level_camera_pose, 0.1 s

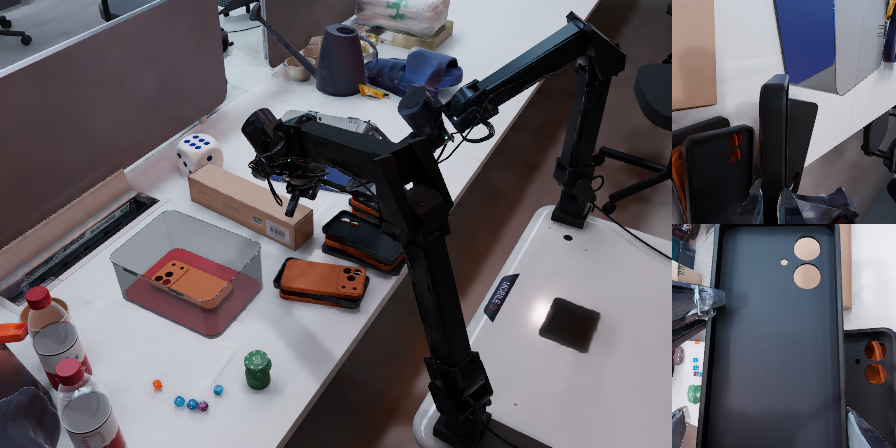R 50 706 959, -78 60 -19, 38 69 61, 88. L -32 687 968, 26 69 68, 35 -72 60, 12. Camera 853, 0 63 77, 100 0 0
R513676490422560481538569561088 L492672492526569568535428560012

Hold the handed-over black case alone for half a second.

R513677491423561481539569561089 L492672492526569568535428560000
